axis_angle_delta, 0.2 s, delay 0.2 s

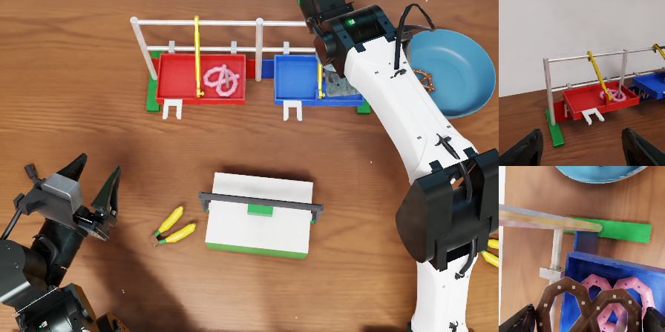R 479 -134 166, 42 -28 -86, -91 -9 -41, 66. L 256 255 239, 93 -36 -3, -36 -93 0, 51. Camera 28 32 901, 33 1 -94, 1 -100 -1

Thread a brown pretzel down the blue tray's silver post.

right position: -0.5 0.0 -1.2; rotation: 0.52 0.84 0.15 1.0; gripper: 6.4
left position: 0.0 0.0 0.0; gripper: 5.1
